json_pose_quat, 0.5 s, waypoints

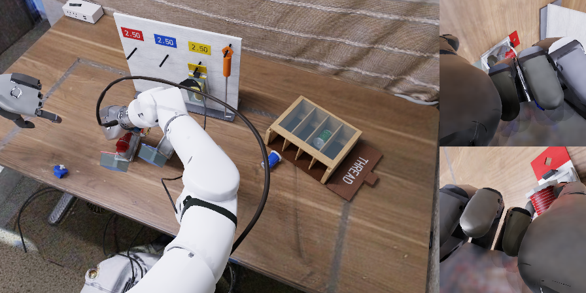R 565 138 46, 45 7 -89, 17 -98 1, 28, tips -14 -148 234, -12 -183 235, 4 -138 136, 28 -137 128, 37 -151 114. L 445 289 183, 28 19 -94, 58 -82 0, 43, tips -58 142 222, -55 192 223, -24 140 125, -1 144 121, 16 150 113. Camera 84 -330 901, 52 18 -84, 33 -94 0
{"right": {"position": [0.565, 0.138, 0.046], "rotation": [0.017, -0.969, -0.085, -0.232], "gripper": 0.028, "thumb": [-0.014, -0.148, 0.234], "index": [-0.012, -0.183, 0.235], "middle": [0.004, -0.138, 0.136], "ring": [0.028, -0.137, 0.128], "little": [0.037, -0.151, 0.114]}, "left": {"position": [0.445, 0.289, 0.183], "rotation": [0.050, -0.939, -0.299, -0.165], "gripper": 0.043, "thumb": [-0.058, 0.142, 0.222], "index": [-0.055, 0.192, 0.223], "middle": [-0.024, 0.140, 0.125], "ring": [-0.001, 0.144, 0.121], "little": [0.016, 0.150, 0.113]}}

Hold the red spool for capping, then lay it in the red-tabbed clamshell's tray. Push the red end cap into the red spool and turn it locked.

{"right": {"position": [0.565, 0.138, 0.026], "rotation": [0.016, -0.969, -0.087, -0.233], "gripper": 0.032, "thumb": [-0.014, -0.148, 0.235], "index": [-0.011, -0.183, 0.235]}, "left": {"gripper": 0.046}}
